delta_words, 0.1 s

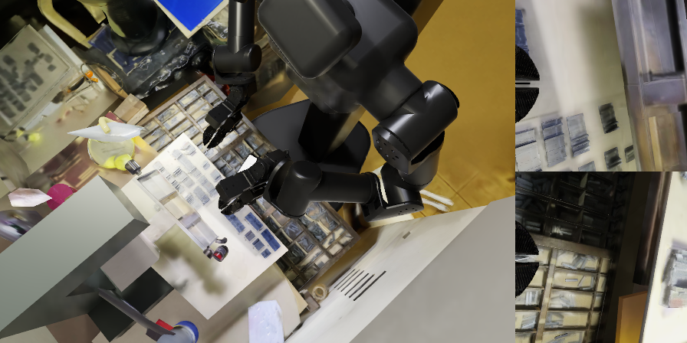R -152 1298 389, -49 76 -43, -76 -12 64, 7. L -85 1151 157, -52 79 -32, -53 0 85, 7. Camera 1176, 1 98 22, 100 -1 0

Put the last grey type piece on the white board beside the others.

R left 9 down 34 near 8 tipaway 1 tipleft 2 close 1 L near 1 close 1
